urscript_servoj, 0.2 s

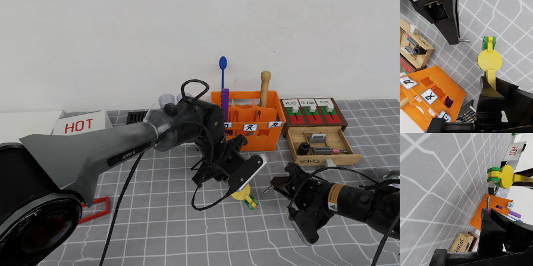R joints 15 94 -21 -41 -38 -80, 293 -132 83, 58 55 -60, 36 49 79, 11. L joints -42 115 -83 -11 51 104, 310 -13 102, 10 -24 -97, -60 76 -25, 15. Camera 11 35 589, 66 2 -75, 0 -100 -3
servoj([0.2668, 1.6422, -0.3596, -0.7099, -0.6698, -1.3922]) # right
rq_move(226) # right
servoj([-0.7258, 2.0029, -1.4550, -0.1839, 0.8892, 1.8114]) # left
rq_move(217) # left

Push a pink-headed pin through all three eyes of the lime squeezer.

servoj([0.3097, 1.6304, -0.3493, -0.6824, -0.6886, -1.4225]) # right
rq_move(255) # right
rq_move(255) # left
